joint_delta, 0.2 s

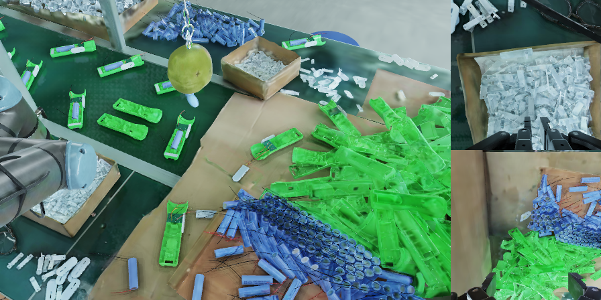R joints 46 -128 110 -94 -71 -42, 369 -288 417, 48 -2 -88, -2 100 -3, 87. L joints 112 -83 120 -137 -87 25, 414 556 95, 14 11 -98, 4 99 12, 15. Camera 160 -10 773, 57 28 -77, 45 -89 0

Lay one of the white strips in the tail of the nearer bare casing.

R500500500500500500501 L500513508480500501499
